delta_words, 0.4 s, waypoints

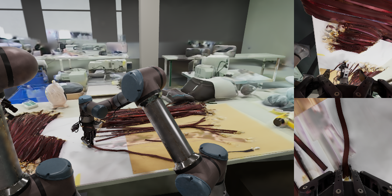R -356 684 1012, -1 100 0, -32 0 -95, 22. L -660 403 858, 58 77 27, -41 0 91, 87. Camera 705, 0 34 94, 100 0 0

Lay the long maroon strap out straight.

R right 6 up 155 near 15 tipaway 7 cw 3 tipleft 19 close 22 L right 0
